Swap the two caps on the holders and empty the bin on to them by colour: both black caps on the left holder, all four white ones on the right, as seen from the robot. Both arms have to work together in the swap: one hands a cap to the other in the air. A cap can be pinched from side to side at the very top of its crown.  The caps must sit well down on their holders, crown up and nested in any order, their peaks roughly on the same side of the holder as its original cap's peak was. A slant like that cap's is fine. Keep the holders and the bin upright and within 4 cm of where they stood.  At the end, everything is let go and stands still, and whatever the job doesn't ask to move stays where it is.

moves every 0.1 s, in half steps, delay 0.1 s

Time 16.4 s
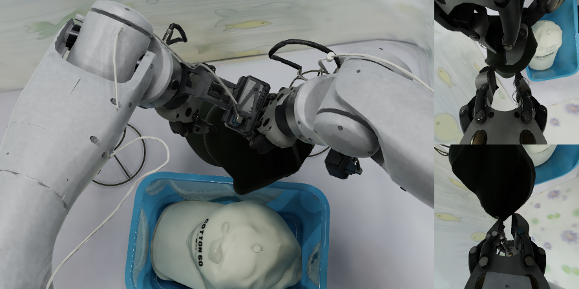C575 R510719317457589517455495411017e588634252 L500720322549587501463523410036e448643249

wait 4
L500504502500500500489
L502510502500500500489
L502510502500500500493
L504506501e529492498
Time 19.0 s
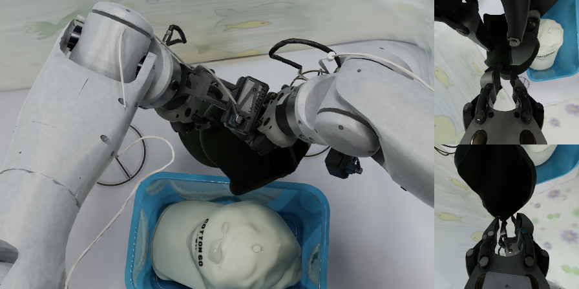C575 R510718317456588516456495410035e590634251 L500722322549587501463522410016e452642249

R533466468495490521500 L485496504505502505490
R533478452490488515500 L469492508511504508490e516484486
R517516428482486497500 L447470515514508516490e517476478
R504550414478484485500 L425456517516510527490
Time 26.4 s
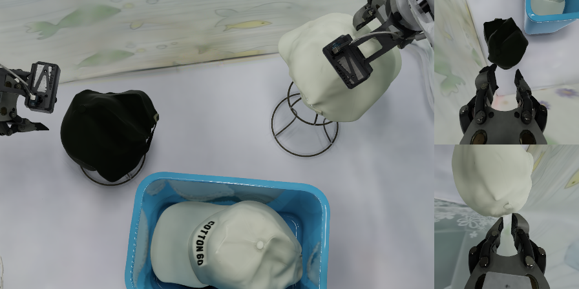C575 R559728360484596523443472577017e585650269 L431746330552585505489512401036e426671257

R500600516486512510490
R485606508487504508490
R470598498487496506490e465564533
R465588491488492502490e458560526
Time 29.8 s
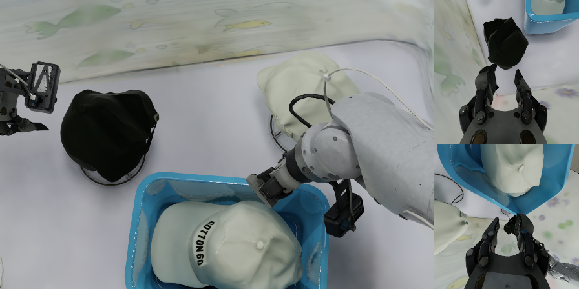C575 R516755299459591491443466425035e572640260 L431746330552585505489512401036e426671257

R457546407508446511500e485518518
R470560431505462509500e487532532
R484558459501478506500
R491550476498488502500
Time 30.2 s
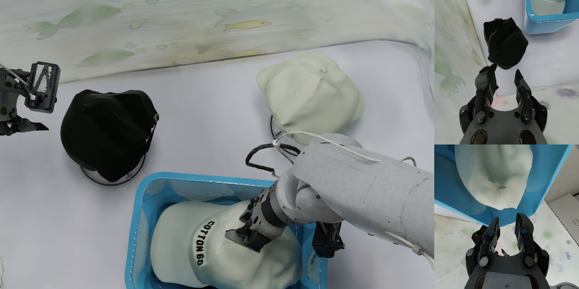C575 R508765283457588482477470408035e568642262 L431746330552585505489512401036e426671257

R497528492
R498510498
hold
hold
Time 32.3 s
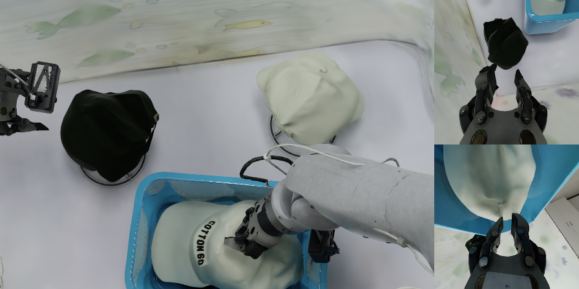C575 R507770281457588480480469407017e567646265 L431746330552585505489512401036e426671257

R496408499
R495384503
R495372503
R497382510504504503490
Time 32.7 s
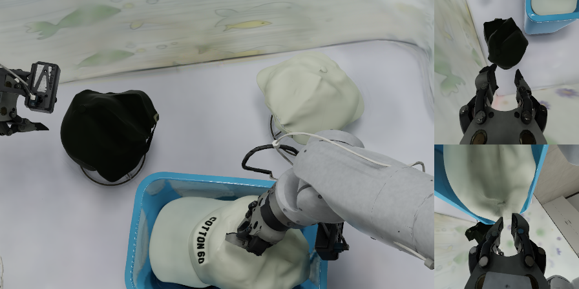C575 R508752281458588479480468407017e571636256 L431746330552585505489512401036e426671257

R500396514504508503490e544466448
R510414532504522501490e543476458
R515426553506536503490
R529436577504552499490
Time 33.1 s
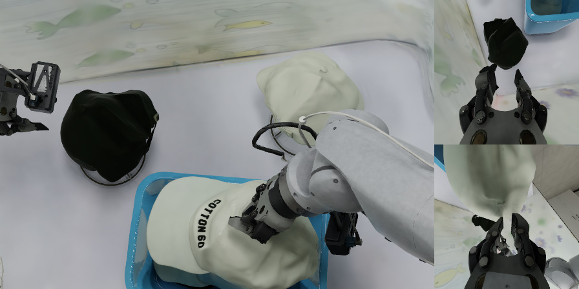C575 R509733285456589485469470410017e578629245 L431746330552585505489512401036e426671257

R541440595503566496490
R547446606503572496490
R549452606501574494490
R553458605499574494490
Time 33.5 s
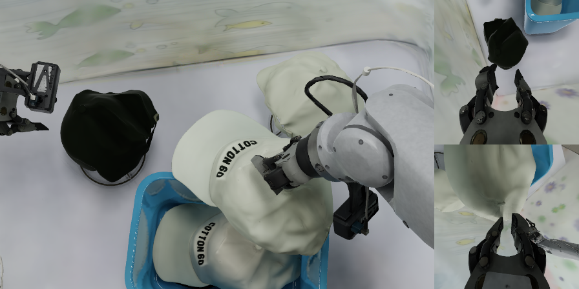C575 R517722305457590508429472435017e580627240 L431746330552585505489512401036e426671257

R553460605499572496490e493502507
R558466603496572497490e493508519
R556472599494572501490
R561484596492572501490
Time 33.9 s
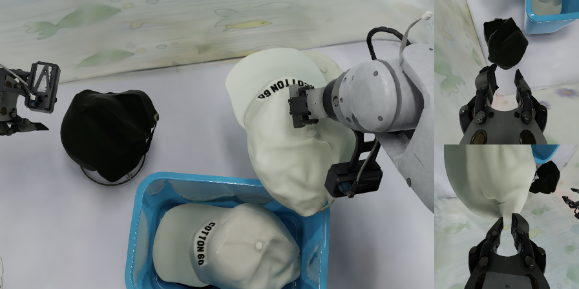C575 R530715326470592526405473483017e578628241 L431746330552585505489512401036e426671257

R561492594490572503490
R566504588487572506490
R568510585487572508490e503540565
R571522579485570508490e508548570
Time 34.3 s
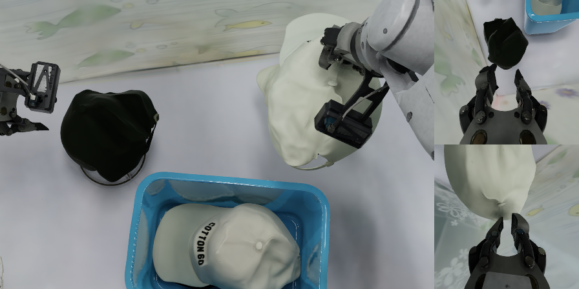C575 R543713344483594531411472536017e575633251 L431746330552585505489512401036e426671257

R568532575484566512490
R564552562482556514490
R559564551482548516490
R545582541484536516490
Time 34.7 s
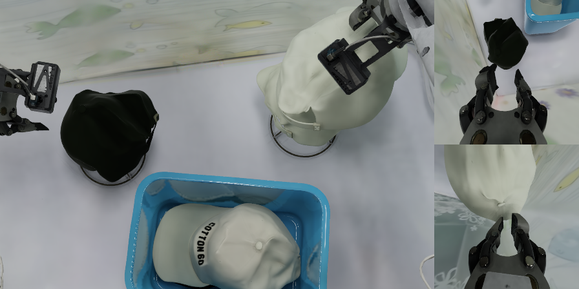C575 R556721357487596525439473575017e576644264 L431746330552585505489512401036e426671257

R531592537486526514490e500576557
R507602523486512512490e489578551
R492606515487502506490
R476600500487496504490
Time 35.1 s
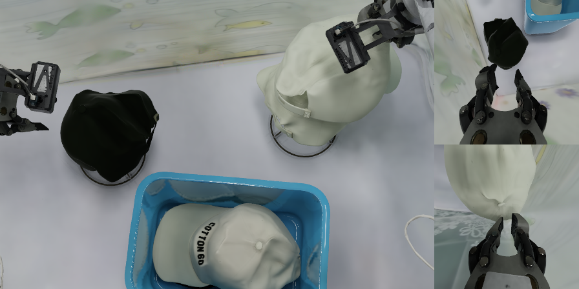C575 R561738364482597517454476585017e576658275 L431746330552585505489512401036e426671257

R469594491488492502490
R469572487490490503490
R475556488492492501490
R482534495496494501490
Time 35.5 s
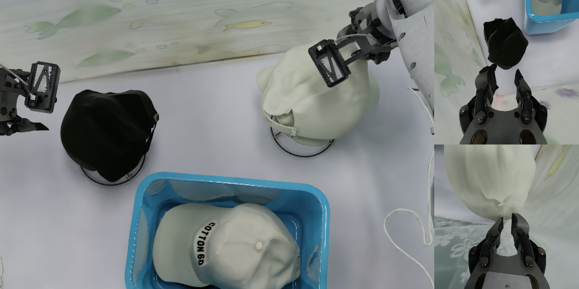C575 R556755362480598508450482585017e574670281 L431746330552585505489512401036e426671257

R486522496
R492510499
R496504499e488502500
Re488502500
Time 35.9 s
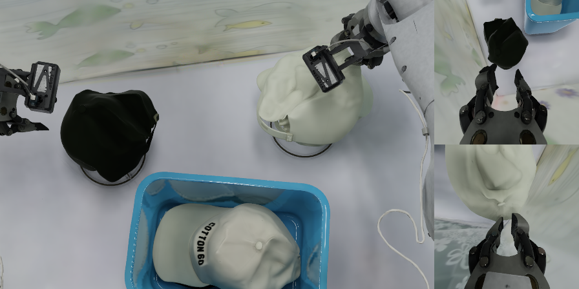C575 R554758361479598507449483584017e573673281 L431746330552585505489512401036e426671257

hold
hold
hold
hold
hold
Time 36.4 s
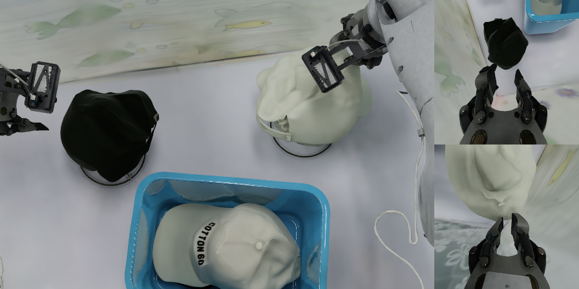C575 R554759361479598507449483584016e572673281 L431746330552585505489512401036e426671257

R500500500500500500520
R500498500500500500520
R500498502500500500516
R500496502
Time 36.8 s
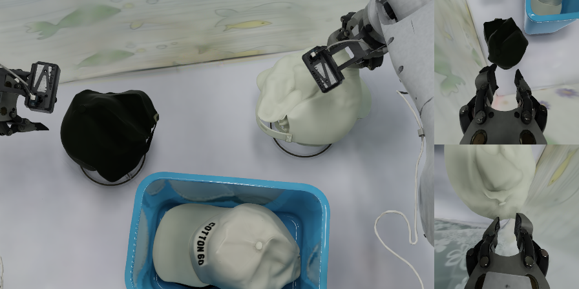C575 R554759361479598507449483584034e572673281 L431746330552585505489512401036e426671257

R507476507504496499500
R513456510508490499500e493474491
R510434503514476500500e493448481
R507424491516464498500
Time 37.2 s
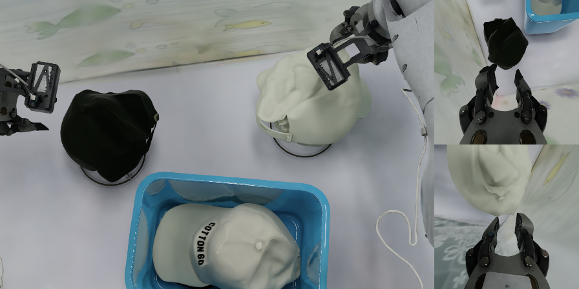C575 R555753362478597509443479580035e571670280 L431746330552585505489512401036e426671257

R482440457514448500500
R462464430512434500500
R439492402512424502500
R429506391514420504500
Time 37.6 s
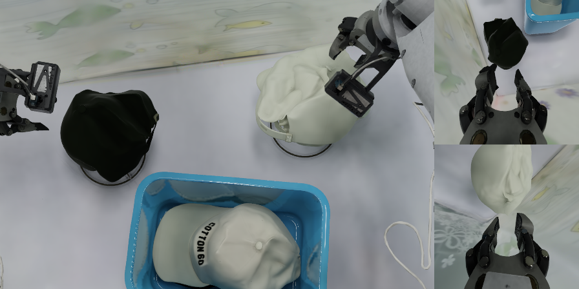C575 R550745353474596510416472546035e569655273 L431746330552585505489512401036e426671257

R428518384514422504500e499440453
R428524386516422504500e502452458
R424524386515422508500
R428526384515424508500
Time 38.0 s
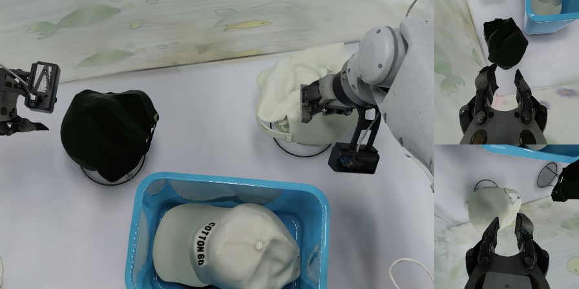C575 R535749330467594503406467488035e567644264 L431746330552585505489512401036e426671257

R432528385517426511500
R434528385517426511500
R436530384515426510500e483488481
R436532384515426510500e490494488
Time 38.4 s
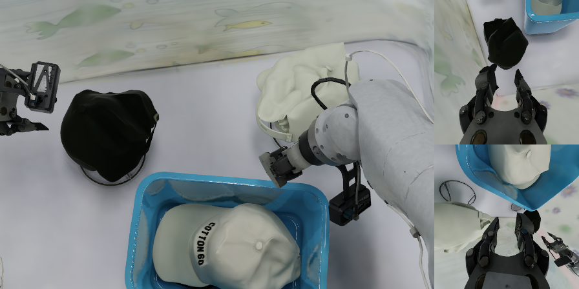C575 R521756307460591495431466437035e562640258 L431746330552585505489512401036e426671257

R439536392510432512500
R448542401508438511500
R464552428507456509500e500526530
R476560446503470507500e512536544
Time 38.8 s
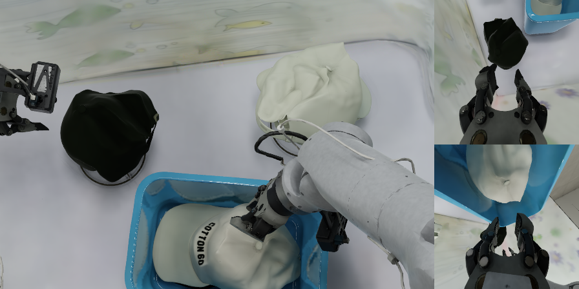C575 R510763287458589484470469410035e559641258 L431746330552585505489512401036e426671257

R484552471499482506500
R490544484499490504500
R496524499
R500510500e507508509
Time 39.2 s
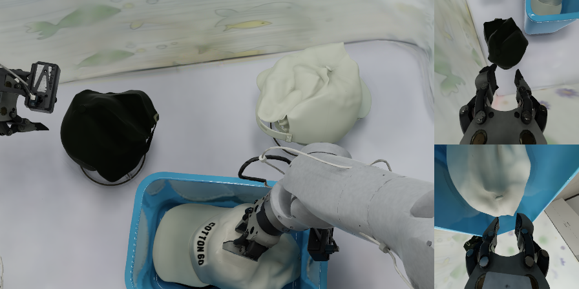C575 R507773281457588479483469407035e560647264 L431746330552585505489512401036e426671257

R499502504
hold
hold
hold
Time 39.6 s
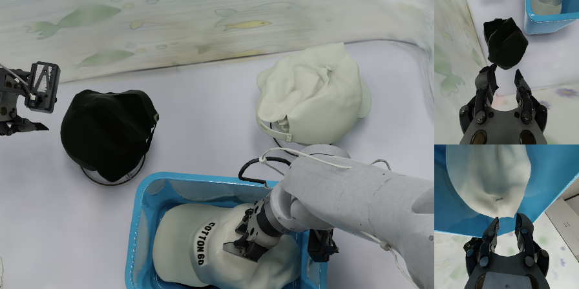C575 R507773281457588479483469407035e560648265 L431746330552585505489512401036e426671257

hold
hold
hold
R500508500500500500489
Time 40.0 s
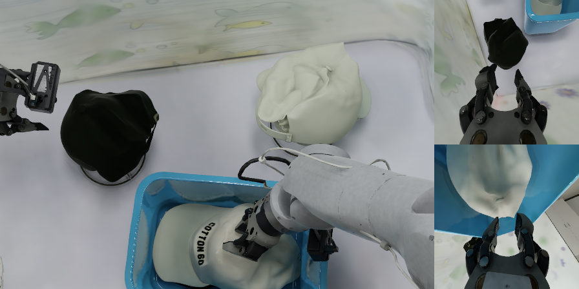C575 R507773281457588479483469406035e560648265 L431746330552585505489512401036e426671257

R500516500500500500489
R500514500500500500493
R502510500
R502504502500500500475e513506508
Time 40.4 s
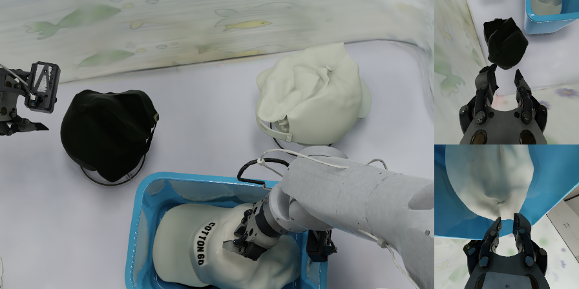C575 R507776281457588479483469406025e560649267 L431746330552585505489512401036e426671257

R502502502500502500475e513504508
R498500500498502500483
R498500500500500500483
R498500500500500500483
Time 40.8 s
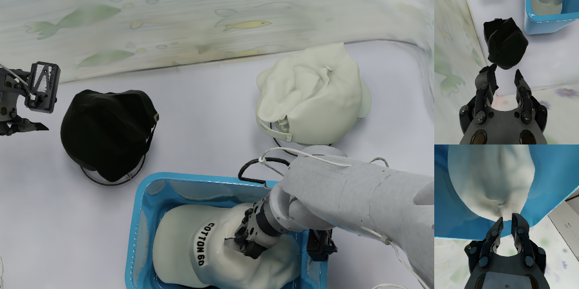C575 R507776282458588479482470406017e562649267 L431746330552585505489512401036e426671257

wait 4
R500482498
R500464498
R500432502
R499408504
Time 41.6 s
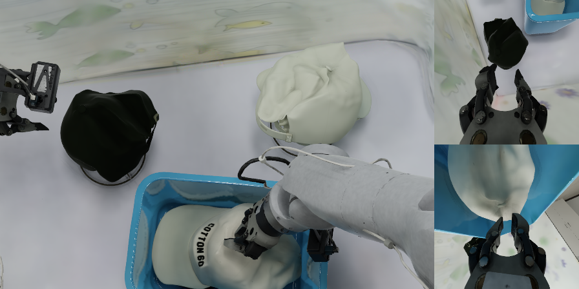C575 R507771281458588479482469407017e563646264 L431746330552585505489512401036e426671257

R497382506
R497366506
R499372510e556446437
R500386512504504503490e558462448
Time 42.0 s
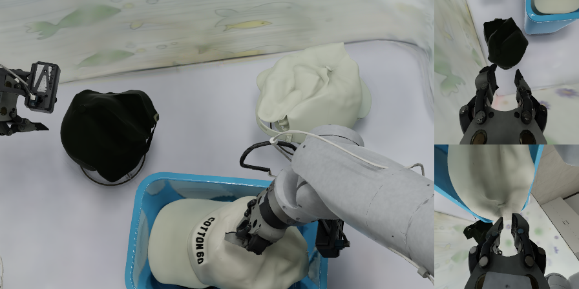C575 R508749281459588478482468407017e568635253 L431746330552585505489512401036e426671257

R506404529503518505490
R514418544506528503490
R531430575505548497490
R542432597503564494490
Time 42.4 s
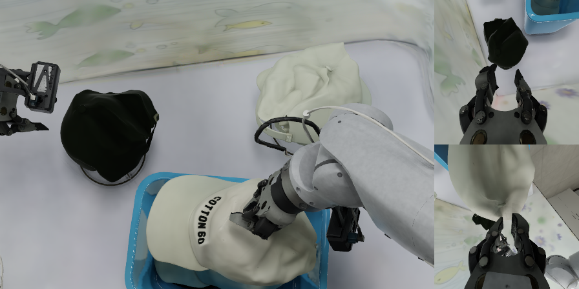C575 R510731287456588485467469411017e577629244 L431746330552585505489512401036e426671257

R551436610503572492490e521490479
R554442613501574492490e516496490
R556444613499574496490
R560448614499574496490
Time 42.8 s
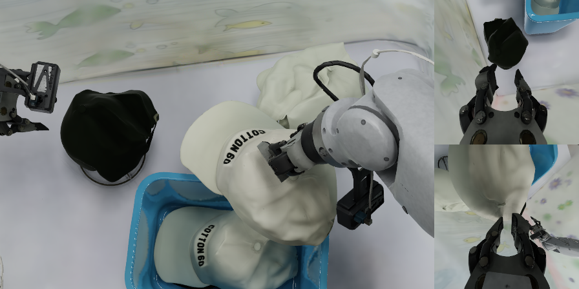C575 R520720309459591508425472440017e579627240 L431746330552585505489512401036e426671257

R565456610497576495490
R566462605494576497490
R570474601492574499490
R571484597490572501490
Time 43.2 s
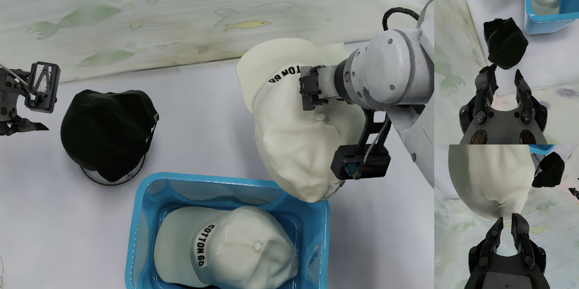C575 R533711331470592524404472490017e576628243 L431746330552585505489512401036e426671257

R576500590485574504490e504534559
R576508586485574506490e511540564
R580520578484572510490
R584528575486572510490
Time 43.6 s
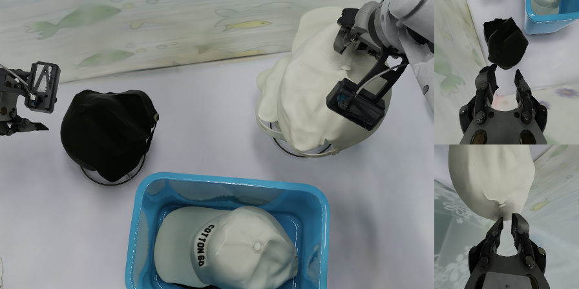C575 R548710348481595527415471544017e576635254 L431746330552585505489512401036e426671257

R580546564484564512490
R571558557484556514490
R552576544484544514490
R539586536484532514490e504574557
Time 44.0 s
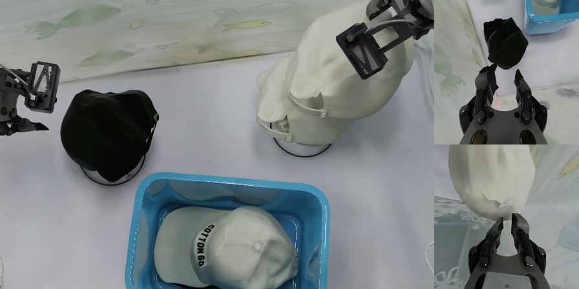C575 R562719360483596523445471579017e578647267 L431746330552585505489512401036e426671257

R514596526486516512490e494578552
R501602522489506506490
R475602508488496502490
R464600499488488500490
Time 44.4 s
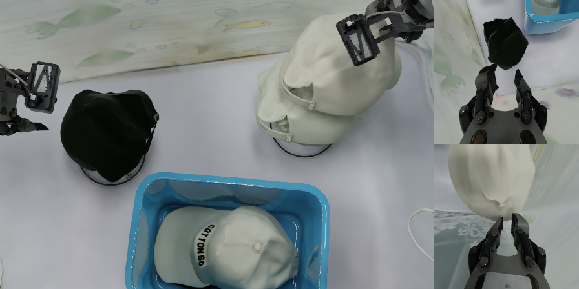C575 R563738365478596517456475586017e578661276 L431746330552585505489512401036e426671257

R461584490488486498490
R469568489490488497490
R479544493494492497490
R487530494498494500490
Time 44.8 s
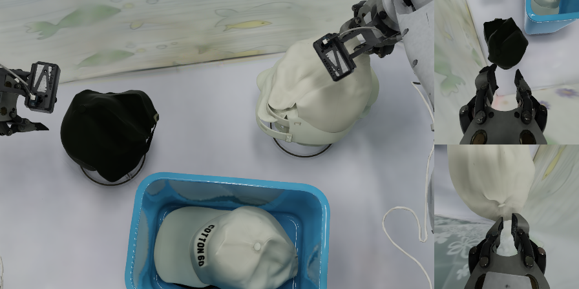C575 R556753363478597508449482584017e574673281 L431746330552585505489512401036e426671257

R496514497
R500504500e490504501
Re490504501
hold
